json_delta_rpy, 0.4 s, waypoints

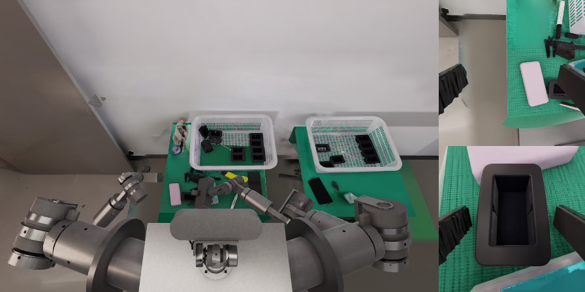R 333 141 26, 7 64 -77, 99 -11 0, 78. L 386 322 200, 39 -14 -91, -5 -99 13, 86. Camera -107 -2 1440, 48 -1 -88, 0 -100 1

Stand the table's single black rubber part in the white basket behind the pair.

{"right": {"position": {"x": 0.1, "y": 0.0, "z": -0.1}, "grip": 0.37}, "left": {"position": {"x": 0.0, "y": 0.0, "z": 0.1}}}
